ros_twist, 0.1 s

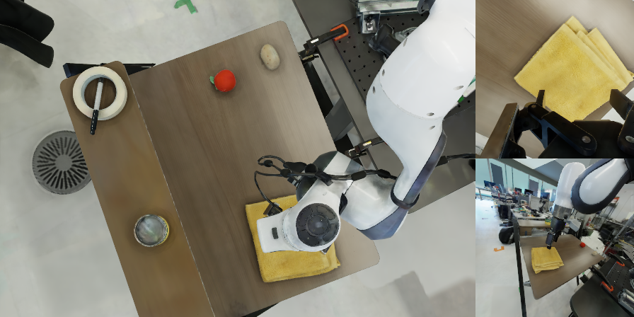R 558 257 105, 1 1 -100, -56 83 0, 89. Camera 677 220 1402, -5 -12 -99, -93 38 0

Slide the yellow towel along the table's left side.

twist: {linear: {x: 0.008, y: 0.024, z: -0.001}, angular: {x: -0.02, y: -0.03, z: 0.06}}
gripper: {position: 0.089}
